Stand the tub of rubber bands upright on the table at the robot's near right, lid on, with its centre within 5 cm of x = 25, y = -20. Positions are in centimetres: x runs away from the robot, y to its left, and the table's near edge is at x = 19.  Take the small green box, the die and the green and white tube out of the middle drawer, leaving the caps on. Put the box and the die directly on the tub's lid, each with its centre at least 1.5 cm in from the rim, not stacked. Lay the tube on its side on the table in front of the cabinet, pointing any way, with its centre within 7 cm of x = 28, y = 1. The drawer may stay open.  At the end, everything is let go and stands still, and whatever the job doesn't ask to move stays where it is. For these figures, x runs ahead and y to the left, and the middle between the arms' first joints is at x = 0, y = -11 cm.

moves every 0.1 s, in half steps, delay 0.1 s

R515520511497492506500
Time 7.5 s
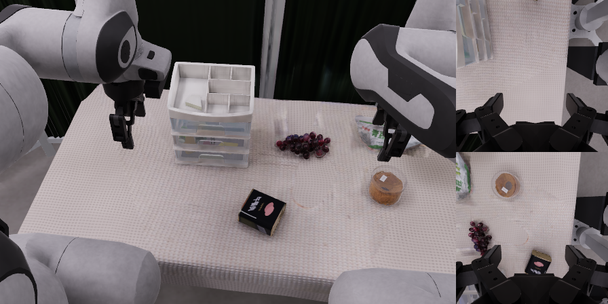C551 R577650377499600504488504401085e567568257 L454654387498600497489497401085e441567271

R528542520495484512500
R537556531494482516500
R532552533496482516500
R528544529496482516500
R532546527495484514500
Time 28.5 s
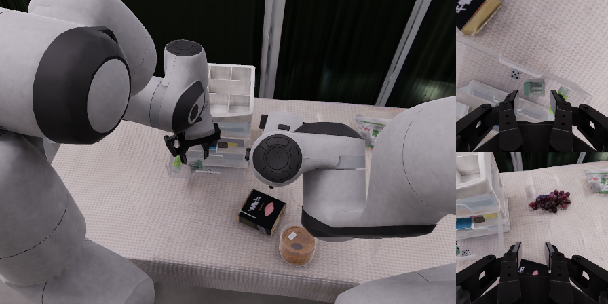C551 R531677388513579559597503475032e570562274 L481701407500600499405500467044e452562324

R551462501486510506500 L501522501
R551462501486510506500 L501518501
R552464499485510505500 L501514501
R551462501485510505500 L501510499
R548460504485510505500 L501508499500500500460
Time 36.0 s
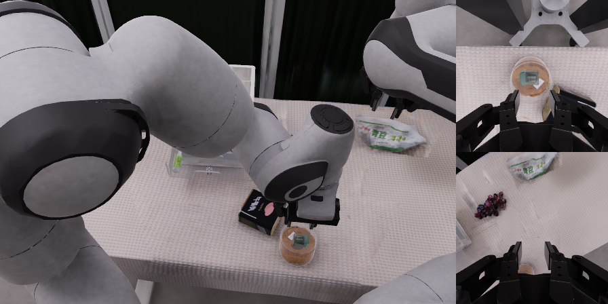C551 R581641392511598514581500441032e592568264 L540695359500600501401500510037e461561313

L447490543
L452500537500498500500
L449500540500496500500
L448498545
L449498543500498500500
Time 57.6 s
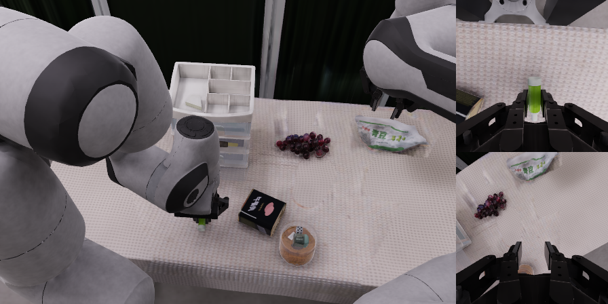C551 R581641392511598514581500441032e592568264 L486719372499600500400499506018e455562322

L500520500
L499514501
L499514501
L500516503
L501516501
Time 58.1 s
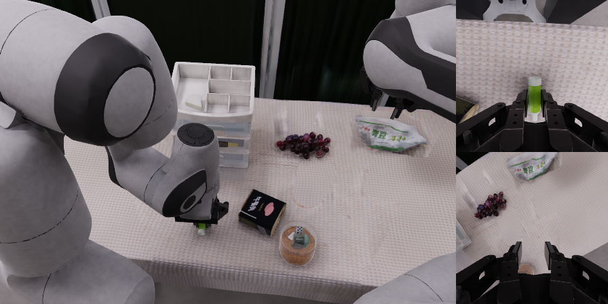C551 R581641392511598514581500441032e592568264 L486723372499600500400499506018e458564328

L500510500
hold
hold
hold
L500502500499500499518
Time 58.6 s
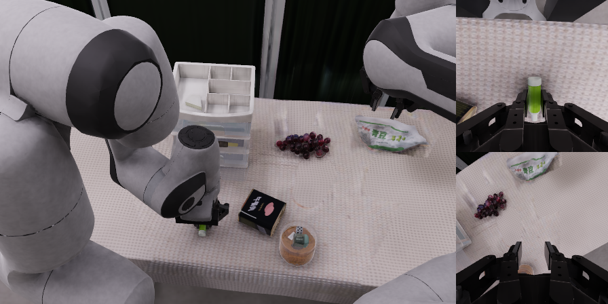C551 R581641392511598514581500441032e592568264 L486725373499600500400499506017e459565331

L500502500499500499518
L500498500500500500518
L500494500500500500518
L501462501501500499509
L499432501
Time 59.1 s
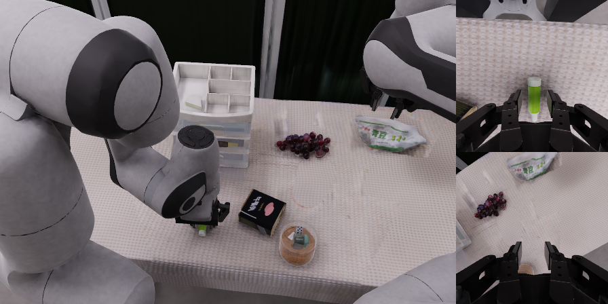C551 R581641392511598514581500441032e592568264 L486724373500600500400500506036e458564328

L497414500
L499420499
L500428500
L500426500
L501454499
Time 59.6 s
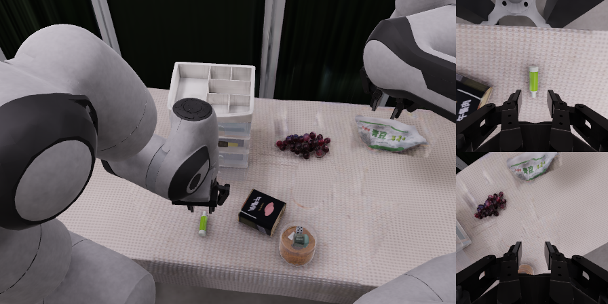C551 R581641392511598514581500441032e592568264 L486705374500600501400500506036e449560305

L501484496
L498508496
hold
hold
hold
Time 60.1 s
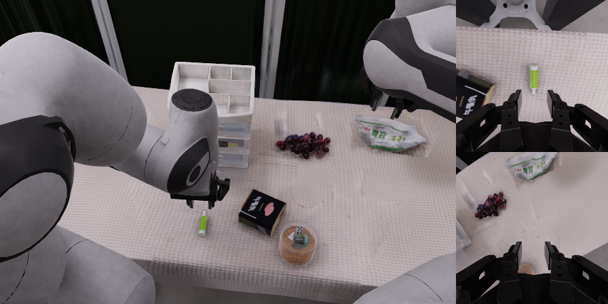C551 R581641392511598514581500441032e592568264 L486701373500600500400500506036e446560299

hold
hold
hold
hold
hold
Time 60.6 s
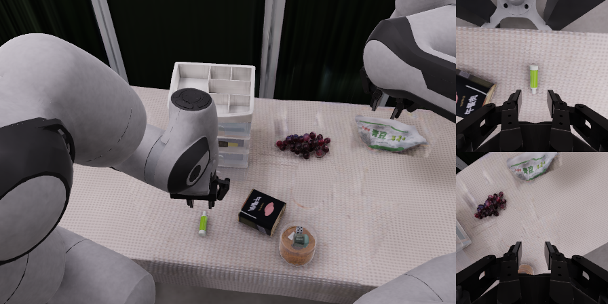C551 R581641392511598514581500441032e592568264 L486701373500600500400500506036e446560298

hold
hold
hold
hold
hold
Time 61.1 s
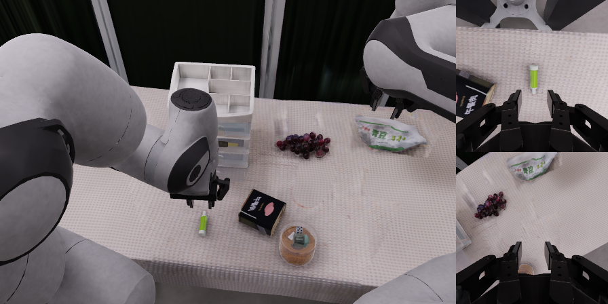C551 R581641392511598514581500441032e592568264 L486701373500600500400500506036e446560298

hold
hold
hold
hold
hold
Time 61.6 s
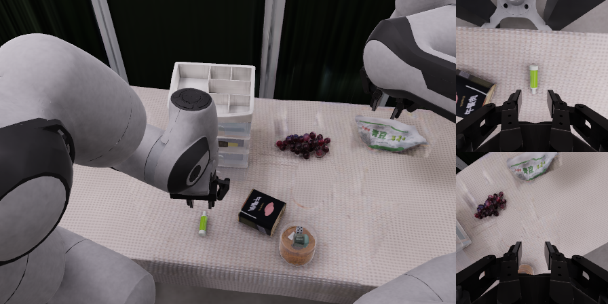C551 R581641392511598514581500441032e592568264 L486701373500600500400500506036e446560298

done
